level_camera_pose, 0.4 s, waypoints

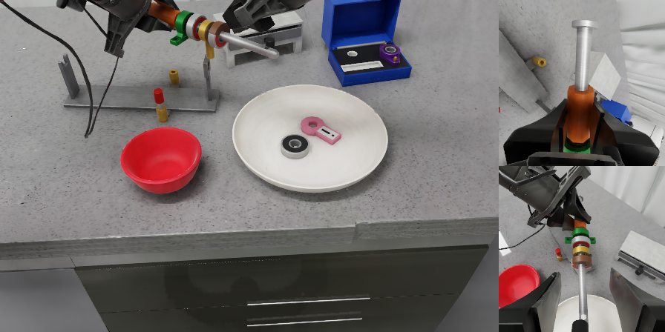R -9 275 541, -62 61 49, 59 -5 81, 55. L -130 333 628, 41 71 58, 40 -71 58, 24. Camera 480, -2 72 69, 100 2 0
R498569385438561549559495581055 L468583407541571558540429558024

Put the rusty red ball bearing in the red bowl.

R496575387435560546558499582056 L467584407541571558541429558000
